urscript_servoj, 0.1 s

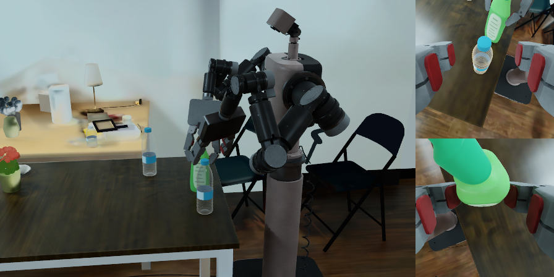R joints -40 104 -159 101 40 -99 -159, 372 8 144, 16 39 -91, 93 -36 0, 58. L joints -138 -62 107 -127 -85 110 -4, 360 219 257, 14 -61 -78, -94 -32 8, 106. Camera 532 1773 896, -10 -93 -34, -99 11 0
servoj([-0.6992, 1.8151, -2.7795, 1.7568, 0.6914, -1.7253, -2.7752]) # right
rq_move(115) # right
servoj([-2.4033, -1.0768, 1.8674, -2.2160, -1.4887, 1.9149, -0.0679]) # left
rq_move(0) # left

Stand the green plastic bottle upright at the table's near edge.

servoj([-0.7080, 1.8082, -2.7794, 1.7632, 0.6880, -1.7183, -2.7807]) # right
rq_move(118) # right
